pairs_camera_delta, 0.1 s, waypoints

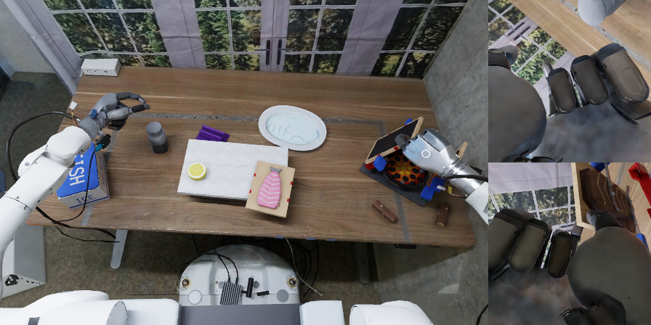R 464 -59 885, 24 -42 87, 64 75 19, 8, tips -49 -152 232, -50 -168 231, -25 -143 134, -4 -144 128, 9 -151 122. L -304 -173 959, 83 4 56, -49 -43 76, 37, tips -84 136 224, -83 181 224, -40 140 131, -21 144 128, -4 149 121. Camera 986, 1 -50 -86

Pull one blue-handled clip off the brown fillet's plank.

R: position x=-8 y=-10 z=-13 rotation rx=-2.5 ry=-4.5 rz=+2.0 grip=-8 thumb thumb_x=+0 thumb_y=+0 thumb_z=+0 index index_x=+0 index_y=+1 index_z=+0 | L: position x=+17 y=-25 z=-26 rotation rx=-3.0 ry=+3.7 rz=-0.5 grip=-1 little little_x=+0 little_y=+0 little_z=+0
